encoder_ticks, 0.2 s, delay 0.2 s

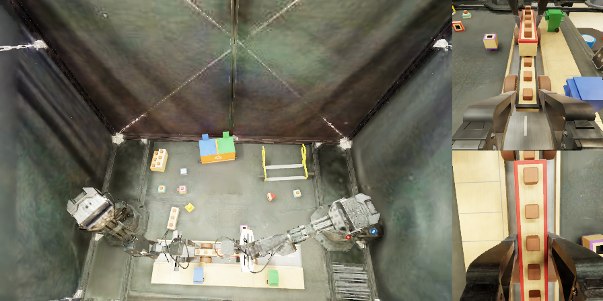R joints 19 8 19 -10 41 25, -125 -35 90, -1 38 -93, 100 0 -1, 31. L joints -41 3 64 128 47 -161, -125 129 64, 0 -90 -44, -100 0 1, 31. Camera -224 7 1240, 44 1 -90, 3 -100 0
2259,2144,2258,1934,2514,2336,31,1581,2079,2778,3502,2586,214,31

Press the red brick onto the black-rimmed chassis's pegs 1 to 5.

2275,2173,2286,1898,2522,2377,0,1578,2087,2783,3515,2594,214,0
